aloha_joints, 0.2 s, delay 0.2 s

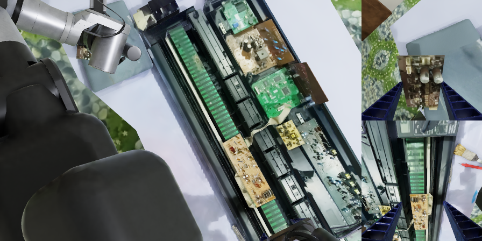R joints -25 -46 25 -106 -52 87 36, 333 -220 162, 7 9 -99, -100 0 -7, 77. L joints 7 67 -33 -112 23 87 -16, 120 510 112, -11 58 -81, 85 -37 -37, 69. Camera 151 -15 1227, 8 15 -99, 89 -45 0
[0.128, 1.161, -0.568, -1.963, 0.397, 1.521, -0.271, 0.67, -0.434, -0.801, 0.432, -1.853, -0.906, 1.517, 0.634, 0.75]

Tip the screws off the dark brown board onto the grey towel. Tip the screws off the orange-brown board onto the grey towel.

[0.159, 1.209, -0.424, -1.942, 0.617, 1.381, -0.254, 0.28, -0.434, -0.801, 0.432, -1.852, -0.906, 1.518, 0.634, 0.76]
